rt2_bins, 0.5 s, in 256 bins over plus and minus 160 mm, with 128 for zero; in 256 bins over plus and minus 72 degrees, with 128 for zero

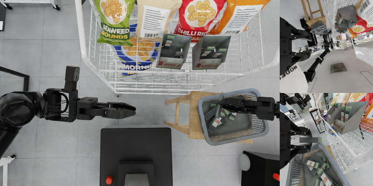R 315 -356 52, 14 66 -73, -42 -63 -65, 28. L 298 14 191, -9 -100 1, -27 3 96, 42. Camera 300 6 697, 11 -3 -99, -2 -100 3

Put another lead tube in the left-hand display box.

0 148 214 182 164 94 140 208 147 78 118 128 128 128 137
